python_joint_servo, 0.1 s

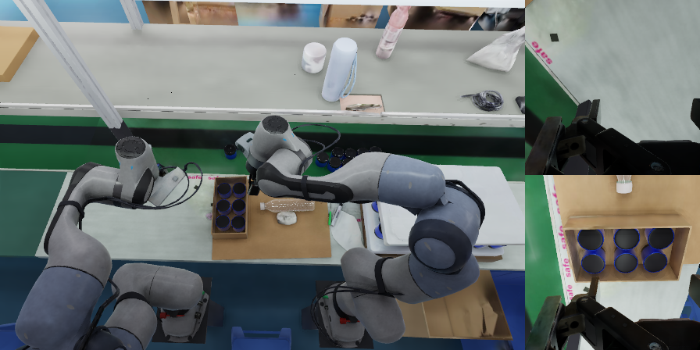R joints -73 25 117 -132 -16 129 -38, 369 60 281, -1 22 -98, -100 -5 0, 87. L joints -7 -48 16 -159 25 117 -66, 321 403 283, 10 18 -98, -87 49 0, 88. Camera -101 7 1218, 47 1 -88, 3 -100 1
right.servo_j([-1.266, 0.429, 2.048, -2.300, -0.273, 2.247, -0.668])
right.gripper.move(0.087)
left.servo_j([-0.121, -0.843, 0.283, -2.779, 0.442, 2.043, -1.153])
left.gripper.move(0.088)

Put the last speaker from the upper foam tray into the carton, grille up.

right.servo_j([-1.278, 0.426, 2.059, -2.317, -0.274, 2.242, -0.669])
right.gripper.move(0.088)
